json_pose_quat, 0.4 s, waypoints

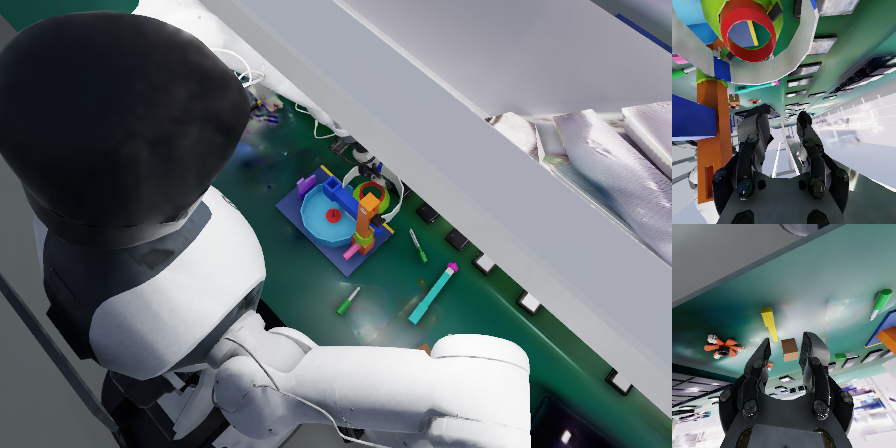R 146 -385 77, 19 12 -97, 30 94 18, 42. L 465 -76 207, 17 -57 -80, 98 2 19, 34. Camera 54 -318 1131, 24 25 -94, 71 -70 0
{"right": {"position": [0.146, -0.385, 0.077], "rotation": [0.085, 0.162, 0.980, 0.077], "gripper": 0.042}, "left": {"position": [0.465, -0.076, 0.207], "rotation": [0.279, 0.684, 0.659, -0.146], "gripper": 0.034}}

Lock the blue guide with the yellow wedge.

{"right": {"position": [0.135, -0.402, 0.053], "rotation": [0.029, 0.138, 0.990, -0.005], "gripper": 0.041}, "left": {"rotation": [0.279, 0.683, 0.659, -0.147]}}
